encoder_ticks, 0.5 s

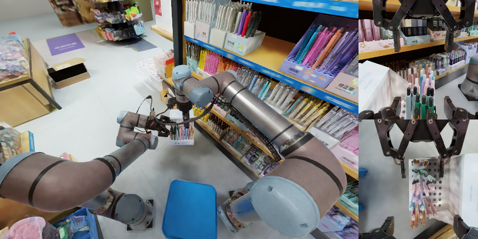R joints 115 -92 87 -82 -94 122, 367 -5 369, -2 -9 -100, 100 -10 -1, 88. L joints 71 -92 132 -161 -155 236, 373 66 307, -7 -93 -37, -100 8 0, 66. Camera -129 68 966, 65 -4 -76, -9 -100 -3
3358,997,3036,1117,979,3434,88,2855,997,3549,212,289,4736,66

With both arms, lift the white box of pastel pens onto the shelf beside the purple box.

3359,991,3037,1116,976,3427,88,2855,997,3549,212,289,4736,26
